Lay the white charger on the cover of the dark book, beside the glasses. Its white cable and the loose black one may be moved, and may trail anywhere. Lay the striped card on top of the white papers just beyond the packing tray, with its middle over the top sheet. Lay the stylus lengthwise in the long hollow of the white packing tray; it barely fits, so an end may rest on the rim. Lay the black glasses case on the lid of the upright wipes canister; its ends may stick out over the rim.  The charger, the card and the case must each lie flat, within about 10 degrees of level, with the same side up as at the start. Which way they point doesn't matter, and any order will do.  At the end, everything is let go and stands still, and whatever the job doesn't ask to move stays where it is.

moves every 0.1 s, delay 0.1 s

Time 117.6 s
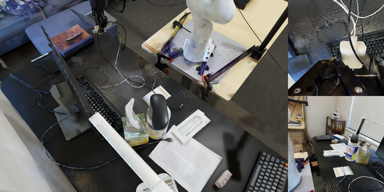C558 R451648438486599494547501412042e574556469

R454478525501506502490
R454478525501506501490
R454478525501507501490
R453477525501507501490
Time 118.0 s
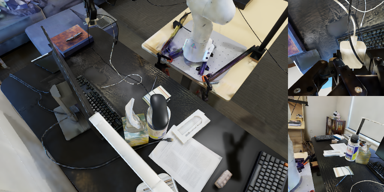C558 R439643447484598493541500409042e568557464

R453478524501506501490
R452481525501507502490
R451485525501507502490
R451488525501507502490
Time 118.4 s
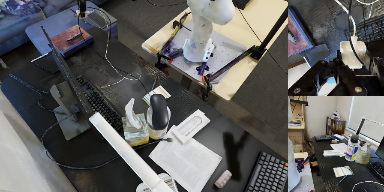C558 R428639456481598492535499406042e559560460

R452498523502508501490
R452507522502509501490
R454513519502510501490
R460523514502510501490
